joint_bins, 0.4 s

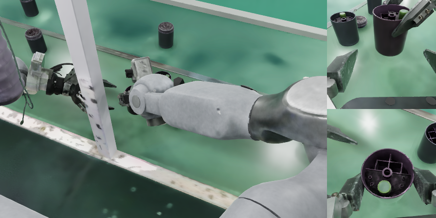R joints -144 -67 92 96 114 -14 28, 577 109 102, 52 48 -71, 67 -74 0, 61. L joints 146 35 -72 -81 -85 -31 35, 552 168 93, 40 -85 -34, -91 -42 0, 88. Camera 21 -227 790, 60 26 -76, 40 -92 0

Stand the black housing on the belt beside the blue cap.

127 124 129 124 129 127 128 141 128 128 128 128 128 128 128 255
